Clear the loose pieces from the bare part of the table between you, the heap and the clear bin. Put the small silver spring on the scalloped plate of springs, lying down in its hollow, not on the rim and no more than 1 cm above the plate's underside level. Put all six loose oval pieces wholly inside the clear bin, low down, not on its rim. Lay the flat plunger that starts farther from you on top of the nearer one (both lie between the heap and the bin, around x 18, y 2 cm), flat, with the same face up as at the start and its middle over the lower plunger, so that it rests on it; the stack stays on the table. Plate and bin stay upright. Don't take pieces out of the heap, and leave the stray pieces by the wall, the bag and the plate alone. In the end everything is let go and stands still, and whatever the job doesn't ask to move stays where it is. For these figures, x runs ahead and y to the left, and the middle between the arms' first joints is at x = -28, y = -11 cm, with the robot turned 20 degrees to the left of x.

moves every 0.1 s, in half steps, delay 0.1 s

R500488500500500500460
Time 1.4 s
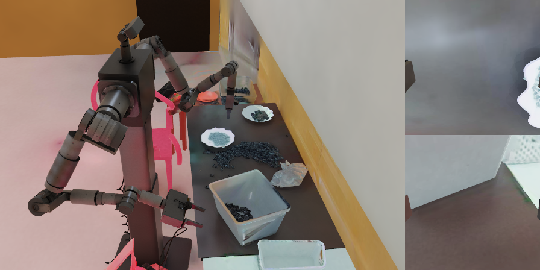C533 R498793543592537489488500401080e347769552 L539795751495600501488500401080e485771764

R498482500500500502460
R498476500500500500467
R500480500502500500483
R498494500502500502494
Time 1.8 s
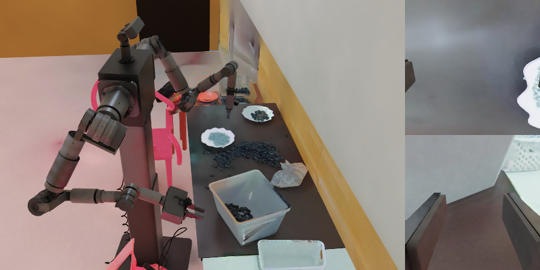C533 R498788543592537489488500401031e347769552 L539796751495600501488500401080e485771764

R498502500e501502512
R498504502e502502514
R500504500
R500506500
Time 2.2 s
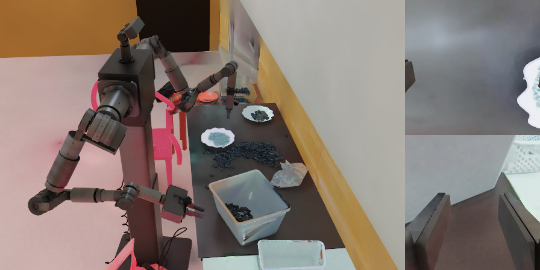C533 R498788543592537489488500401030e348769553 L539796751495600501488500401080e485771764

R498506500
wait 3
R500504502e503502506
R502508502506502503500e509508507
R504514503513504508500e517514508
R507518507517504510500e528520511
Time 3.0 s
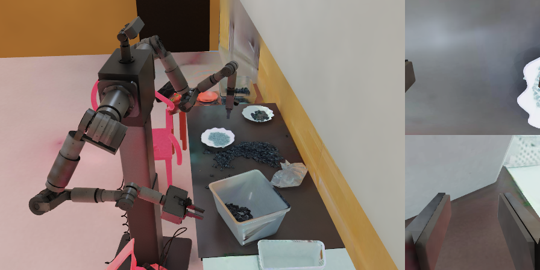C533 R498791544591541490487505401030e350771554 L539796751495600501488500401080e485771764

R510520513524504513500e534524514
R508522517530506516500e542528517
R509518523532506516500e547530518
R508518533534504518500e553530520
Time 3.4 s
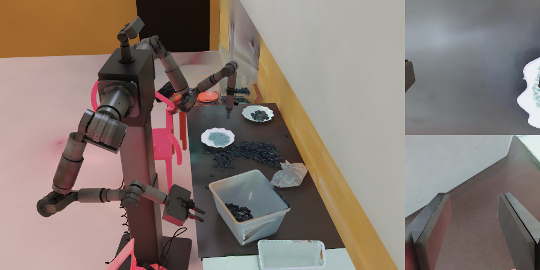C533 R499797548584554497481524405030e357776557 L539796751495600501488500401080e485771764

R505514542536502518500e557530521
R500508550537502520500e561530523
R495504557537500522500e565528522
R495494559537498522500e569526522
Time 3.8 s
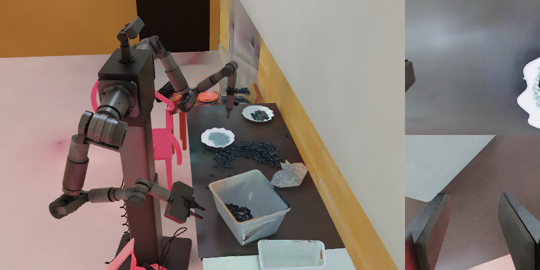C533 R497800559574566513474545415030e369782562 L539796751495600501488500401080e485771764

R490488562535498522500e569524522
R486482562533496520500e563518522
R483478561529494519500e561516521
R481476555524492517500e557512519
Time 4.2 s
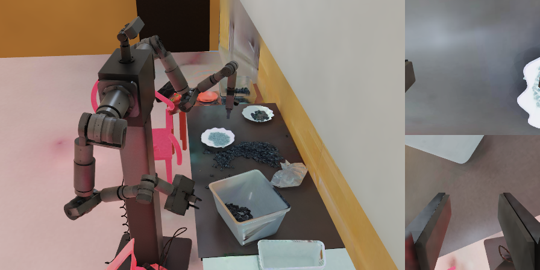C533 R493799573560573533467560427030e382786566 L539796751495600501488500401080e485771764

R478474551522492515500e553510518
R481476541520494514500e544506515
R482480532515494510500e536504512
R487484524511494507500e527502509
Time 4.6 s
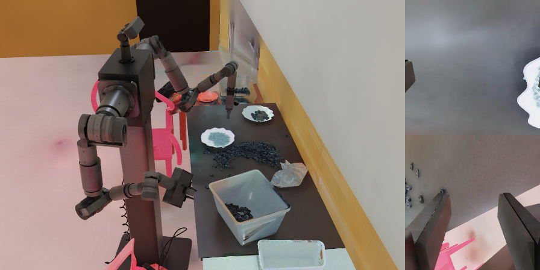C533 R488794582550573547464566435030e391787569 L539796751495600501488500401080e485771764

R494490513505498505500e517502504
R499496504e508500501
hold
hold
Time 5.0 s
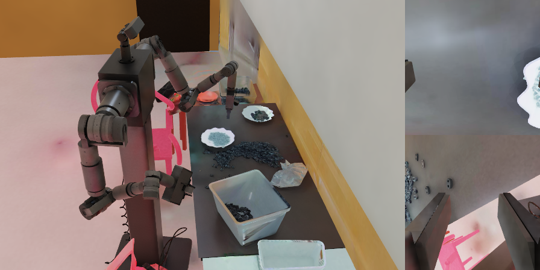C533 R487793583548573549463567436030e395788570 L539796751495600501488500401080e485771764

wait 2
R503502508502498502500e504500501
R512508529505496505500e523502503
R523516554506494513500e545504508
R530522577505490522500e568504510
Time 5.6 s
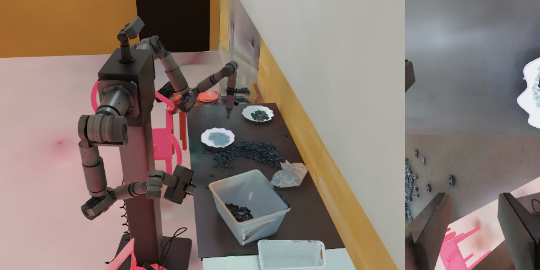C533 R488795589542575552460566437029e400788571 L539796751495600501488500401080e485771764

R536524592501486524500e586502512
R537526600495484527500e596496514
R532528597486486530500e606490513
R529528587473486529500e612484512
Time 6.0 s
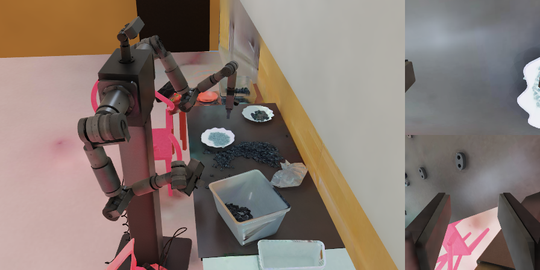C533 R495803609519584551452554431029e417787573 L539796751495600501488500401080e485771764

R526528565465488525500e608478511
R527526543458492519500e606472509
R530520518455496514500e595468506
R532514500455500508500e586466508
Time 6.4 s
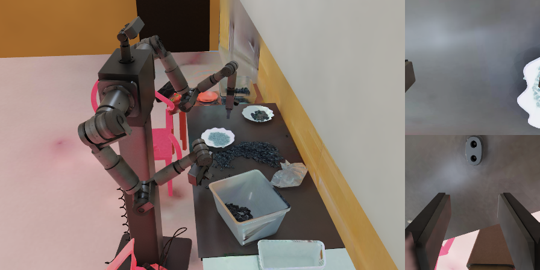C533 R499810618501597524448521417029e438783575 L539796751495600501488500401080e485771764

R533506488460504501500e569470506
R526502485468502500500e553474504
R519500488480502498500e532484502
R509498495492502499500e514492500
